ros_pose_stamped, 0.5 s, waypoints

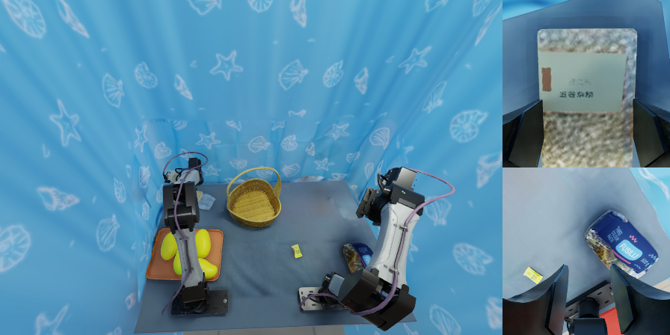R 206 -370 237, 39 -26 -88, -56 -83 0, 46. L 452 370 24, 13 65 -74, 98 -22 -2, 79. Camera -122 57 893, 66 -2 -75, -3 -100 1
right_pose: {position: {x: 0.2057, y: -0.3698, z: 0.2366}, orientation: {x: 0.928, y: -0.286, z: 0.230, w: 0.068}}
right_gripper: {position: 0.0459}
left_pose: {position: {x: 0.4524, y: 0.3703, z: 0.0236}, orientation: {x: -0.731, y: -0.581, z: -0.275, w: 0.229}}
left_gripper: {position: 0.0787}

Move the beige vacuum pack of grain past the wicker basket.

right_pose: {position: {x: 0.2055, y: -0.3701, z: 0.2361}, orientation: {x: 0.928, y: -0.285, z: 0.231, w: 0.069}}
right_gripper: {position: 0.0463}
left_pose: {position: {x: 0.4551, y: 0.3696, z: 0.0605}, orientation: {x: -0.726, y: -0.586, z: -0.280, w: 0.226}}
left_gripper: {position: 0.0376}
